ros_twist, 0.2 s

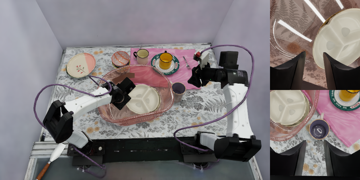R 270 -247 282, 57 58 -59, 71 -71 -1, 33. L 229 97 111, 42 7 -91, 68 -68 27, 35. Camera -208 18 982, 51 1 -86, -1 -100 -2

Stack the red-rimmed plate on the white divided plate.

right_twist: {linear: {x: 0.000, y: 0.000, z: 0.000}, angular: {x: 0.00, y: 0.00, z: 0.00}}
right_gripper: {position: 0.034}
left_twist: {linear: {x: 0.108, y: 0.109, z: 0.213}, angular: {x: -0.23, y: 0.02, z: 0.67}}
left_gripper: {position: 0.035}
